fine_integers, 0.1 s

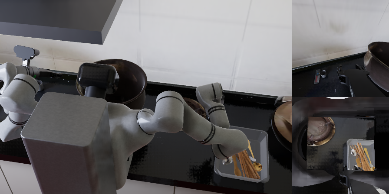R 252 -417 58, 9 -20 -98, -4 -98 20, 29. L 422 335 202, 77 -20 -61, -25 -97 0, 66. Camera -746 -289 1234, 72 13 -68, 17 -98 0
25235,-41675,5801,29386,-490,1450,2923,42164,33479,20227,26984,-3442,13381,6560

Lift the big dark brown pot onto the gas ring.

25871,-39743,10358,29851,-864,2157,5568,42164,33479,20227,26984,-3442,13381,6560
